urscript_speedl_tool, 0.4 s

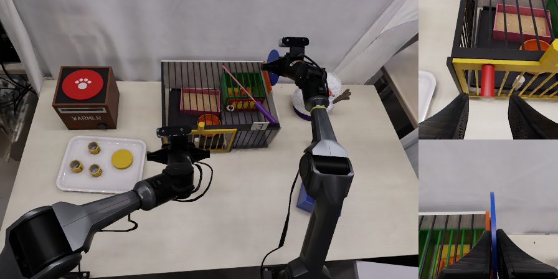R 301 630 661, -8 59 80, 99 0 10, 4. L -18 689 359, -6 68 73, 100 -1 9, 35. Camera 867, 9 87 48, 99 -10 0

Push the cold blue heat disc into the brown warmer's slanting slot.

speedl(in_tool([0.000, 0.000, 0.000, 0.00, 0.00, 0.00]), a=5) # right
rq_move(255) # right
speedl(in_tool([0.000, 0.000, 0.000, 0.00, 0.00, 0.00]), a=5) # left
rq_move(164) # left
